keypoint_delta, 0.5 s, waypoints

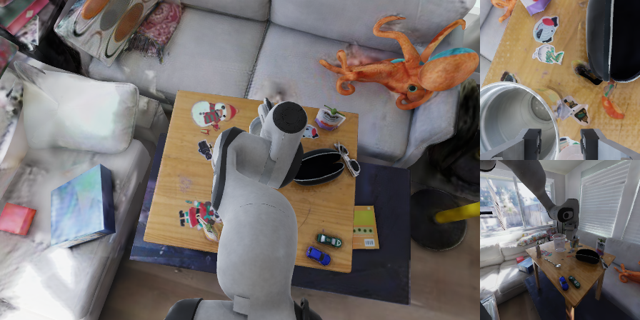R 90 900 333, -3 99 16, 28 16 -95, 32. Camera 1028, 0 95 31, 100 0 0

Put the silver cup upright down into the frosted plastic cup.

R499508502498500499495500508
